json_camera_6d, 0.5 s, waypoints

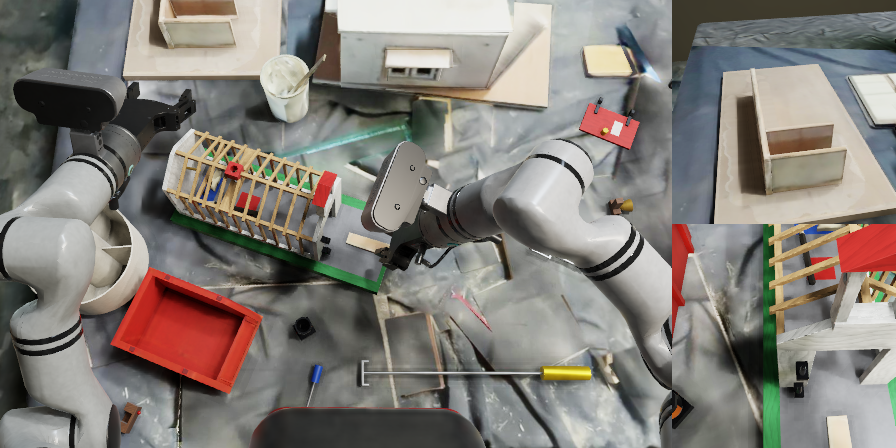R 71 24 824, -34 17 92, 35 -89 30, 29. L -227 -164 788, 12 -58 81, 99 14 -4, 64. Camera 853, -1 -32 -95
{"right": {"position": [0.071, 0.024, 0.824], "rotation": [-0.870, -0.429, -0.244, 0.353, -0.886, 0.300], "gripper": 0.029}, "left": {"position": [-0.227, -0.164, 0.788], "rotation": [0.090, -0.802, -0.591, 0.989, 0.142, -0.043], "gripper": 0.064}}

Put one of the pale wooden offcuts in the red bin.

{"right": {"position": [0.050, 0.027, 0.859], "rotation": [-0.873, -0.419, -0.250, 0.341, -0.890, 0.303], "gripper": 0.029}, "left": {"position": [-0.227, -0.164, 0.788], "rotation": [0.090, -0.802, -0.591, 0.989, 0.142, -0.043], "gripper": 0.064}}
